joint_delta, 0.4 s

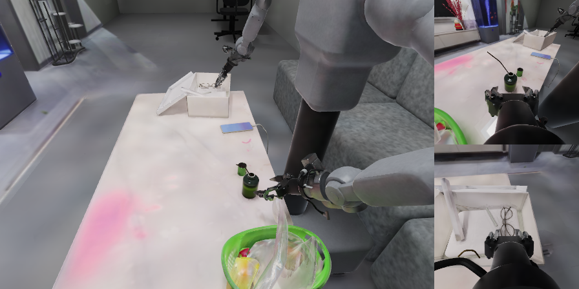R joints 8 10 -119 59 113 14 -24, 299 -731 80, 53 -8 -84, -14 -99 1, 49. L joints 68 -18 43 -110 -28 -15 -15, 193 141 91, 50 -62 -61, -78 -63 0, 87. Camera 396 708 713, -6 -79 -61, -100 7 0

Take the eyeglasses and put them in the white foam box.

R470520502481528515489494 L497491499508501504503501
